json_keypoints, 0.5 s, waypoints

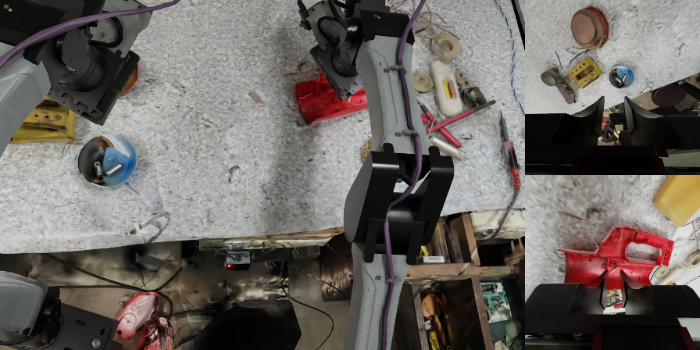R 532 -109 36, 33 7 -94, 77 -60 22, 23. L 285 243 177, 36 2 -93, -19 -98 -9, 40. Camera -2 -3 843, 37 -1 -93, 28 -95 13
{"right": {"points": [492.9, -118.0, 149.0, 516.1, -96.4, 31.3, 548.9, -122.2, 40.9]}, "left": {"points": [242.8, 241.2, 289.5, 279.7, 214.1, 174.6, 291.3, 272.7, 180.2]}}

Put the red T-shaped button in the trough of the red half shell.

{"right": {"points": [496.3, -116.7, 146.8, 523.6, -94.4, 30.3, 555.2, -120.0, 40.2]}, "left": {"points": [242.7, 241.0, 289.3, 279.6, 213.8, 174.4, 291.2, 272.5, 179.9]}}
